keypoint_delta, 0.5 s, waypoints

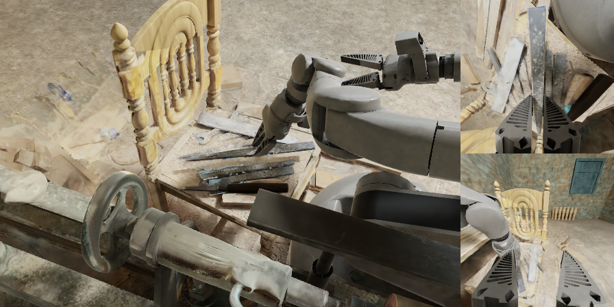R 291 694 860, -86 36 35, 37 -1 93, 119. L 82 918 787, -34 93 9, 10 13 -99, 27. Camera 981, 0 77 64, 100 0 0

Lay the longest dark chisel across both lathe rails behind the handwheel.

L458324447500494488492503430
